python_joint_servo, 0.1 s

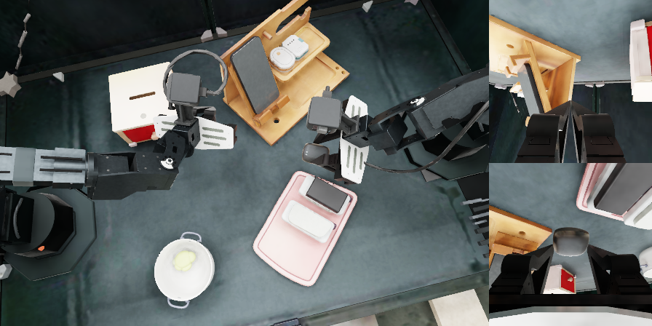R joints 9 -17 47 -31 36 58, -4 -137 110, 21 51 -83, -91 41 2, 41. L joints -4 6 29 -108 -53 62, 127 48 123, 73 -40 -55, 42 90 -10, 0. Camera -181 22 665, 32 -3 -95, -22 -97 -5
right.servo_j([0.166, -0.305, 0.817, -0.539, 0.631, 1.006])
right.gripper.move(0.041)
left.servo_j([-0.073, 0.107, 0.511, -1.888, -0.928, 1.079])
left.gripper.move(0.000)

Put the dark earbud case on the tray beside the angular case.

right.servo_j([0.083, -0.354, 0.860, -0.587, 0.687, 1.094])
right.gripper.move(0.030)
left.servo_j([-0.085, 0.153, 0.488, -1.763, -0.823, 1.064])
